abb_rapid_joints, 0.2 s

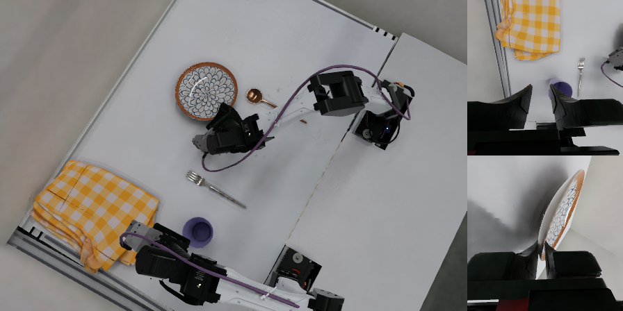R joints 46 131 88 -18 47 -38, 425 -58 29, 74 -26 -62, 59 -19 79, 10. L joints 13 77 70 -44 8 10, 334 365 211, 65 1 -76, 2 -100 0, 42. Camera 201 229 1224, 10 -14 -98, -86 -51 -1
T_ROB_R: MoveAbsJ [46.0,131.3,87.9,-18.2,46.5,-37.8], vmax, fine, tool0;
T_ROB_R: g_MoveTo 10.1;
T_ROB_L: MoveAbsJ [13.4,76.7,70.4,-43.8,8.5,9.6], vmax, fine, tool0;
T_ROB_L: g_MoveTo 42.0;

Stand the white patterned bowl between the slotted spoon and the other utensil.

T_ROB_R: MoveAbsJ [50.7,121.0,82.9,-21.8,49.2,-38.0], vmax, fine, tool0;
T_ROB_R: g_MoveTo 0.0;
T_ROB_L: g_MoveTo 42.2;
